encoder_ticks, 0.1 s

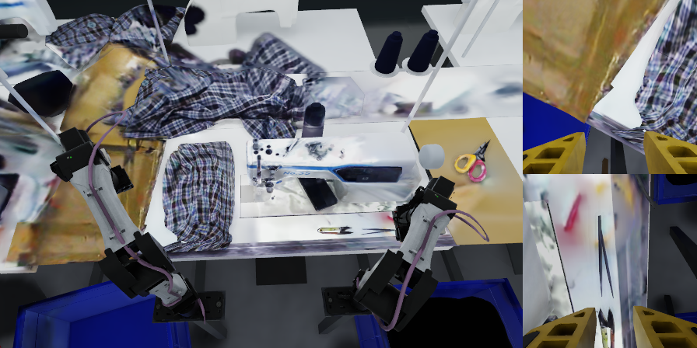R joints -41 66 51 -63 -6 52, 173 -375 123, 21 -5 -98, -98 2 -22, 24. L joints 34 85 95 -80 1 3, 258 421 260, 28 17 -95, 51 -86 0, 40. Camera -174 21 976, 55 0 -84, -3 -100 -2
1585,2804,2624,1333,1983,2639,24,2431,3021,3128,1135,2059,2087,40

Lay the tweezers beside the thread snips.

1593,2764,2641,1310,1969,2625,24,2431,3021,3128,1135,2059,2087,39
